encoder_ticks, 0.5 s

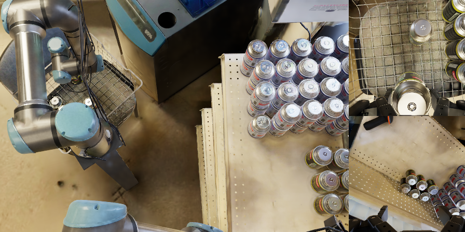R joints 45 -126 112 -94 -70 -41, 373 -358 398, 46 4 -89, 0 100 5, 88. L joints 156 1 94 -184 -90 -29, 82 805 -504, 0 -1 -100, -100 -9 0, 66. Camera 57 -122 1312, 16 24 -96, 82 -57 0
2561,613,3317,980,1256,1585,88,3821,2060,3114,-51,1020,1715,66

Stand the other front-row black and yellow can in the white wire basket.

2561,613,3317,980,1256,1585,88,3841,2208,3043,-130,1020,1734,50
